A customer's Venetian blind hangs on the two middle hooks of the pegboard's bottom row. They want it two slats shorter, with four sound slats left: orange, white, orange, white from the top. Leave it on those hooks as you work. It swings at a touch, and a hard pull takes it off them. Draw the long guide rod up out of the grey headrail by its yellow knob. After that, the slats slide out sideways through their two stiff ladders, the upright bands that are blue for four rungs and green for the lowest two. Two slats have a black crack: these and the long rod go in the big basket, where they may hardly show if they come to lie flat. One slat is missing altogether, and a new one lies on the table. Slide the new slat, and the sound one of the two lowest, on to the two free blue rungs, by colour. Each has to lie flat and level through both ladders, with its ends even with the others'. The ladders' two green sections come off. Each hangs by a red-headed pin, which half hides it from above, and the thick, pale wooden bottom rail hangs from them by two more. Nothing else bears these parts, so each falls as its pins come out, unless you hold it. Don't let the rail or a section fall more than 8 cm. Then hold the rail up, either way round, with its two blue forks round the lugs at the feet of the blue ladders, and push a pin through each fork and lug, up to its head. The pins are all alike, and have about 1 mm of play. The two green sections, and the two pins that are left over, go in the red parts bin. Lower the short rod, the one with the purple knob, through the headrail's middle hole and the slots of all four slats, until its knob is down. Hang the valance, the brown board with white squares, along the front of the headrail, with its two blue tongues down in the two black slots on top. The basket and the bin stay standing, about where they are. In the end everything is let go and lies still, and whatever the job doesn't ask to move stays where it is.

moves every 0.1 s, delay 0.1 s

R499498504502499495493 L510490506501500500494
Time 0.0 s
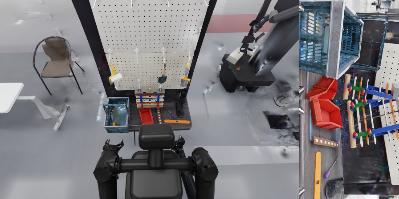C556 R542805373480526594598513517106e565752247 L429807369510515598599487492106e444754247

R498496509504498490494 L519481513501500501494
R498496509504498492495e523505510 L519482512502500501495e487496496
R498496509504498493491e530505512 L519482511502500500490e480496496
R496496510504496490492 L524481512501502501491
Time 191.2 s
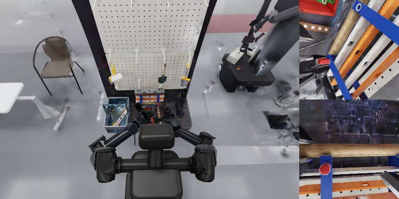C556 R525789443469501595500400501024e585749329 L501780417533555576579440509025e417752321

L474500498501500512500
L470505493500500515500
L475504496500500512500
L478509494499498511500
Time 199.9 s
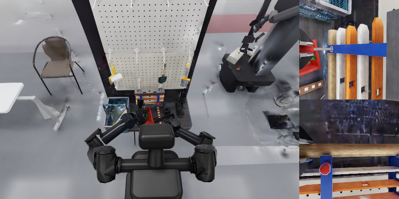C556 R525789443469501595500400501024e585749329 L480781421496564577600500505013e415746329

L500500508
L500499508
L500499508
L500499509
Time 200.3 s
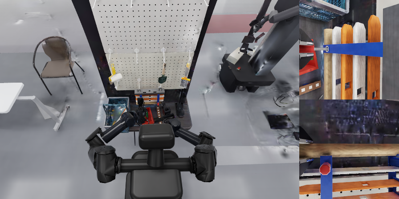C556 R525789443469501595500400501024e585749329 L480782424496564577600500505013e416745330

L500499509
L500499508e505502501
L500499508e505502501
L500500508
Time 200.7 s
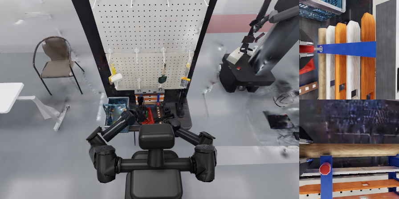C556 R525789443469501595500400501024e585749329 L480781427496564577600500504013e417745332

L500500508
L500500508
L500500508
L500499508
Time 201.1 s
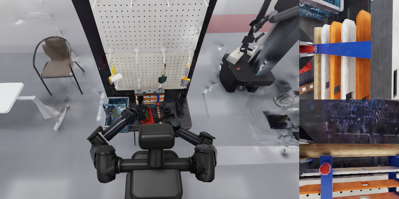C556 R525789443469501595500400501024e585749329 L480782430496564577600500505013e418745333

L500499505
hold
hold
hold
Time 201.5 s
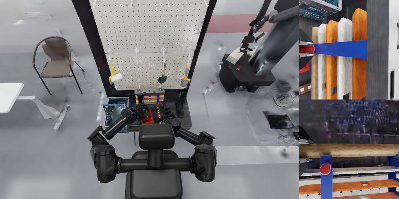C556 R525789443469501595500400501024e585749329 L480781431496564576600500504013e419744334

L500500500501500500514
L500500500501500500513
L500501499500500500510
L500501499
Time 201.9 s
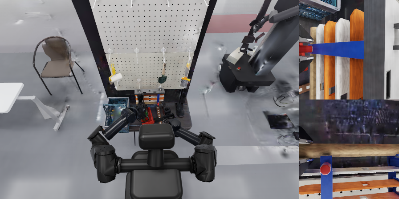C556 R525789443469501595500400501024e585749329 L480781431496563577600500505025e419744334

hold
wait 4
R499500500500500501514
R499500500500500501509
R500500500500500500508
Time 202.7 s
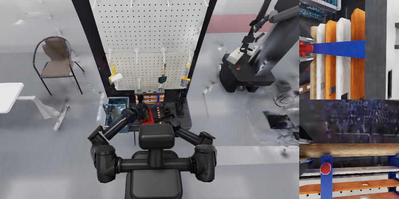C556 R524789443468500595501400500032e585749329 L480781431496564577600500505025e419745333

hold
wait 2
L501498485
L501496470
L502498477
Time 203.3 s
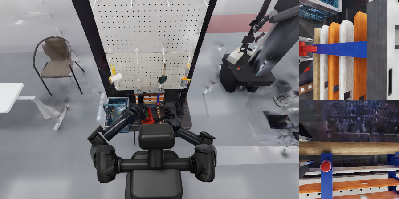C556 R524789443468500595500400501032e585749329 L480780426496563577600501505025e417745331

L497499477502500499507
L493497471504499500507
L492500465504500500500
R502500493 L490502465505500500512
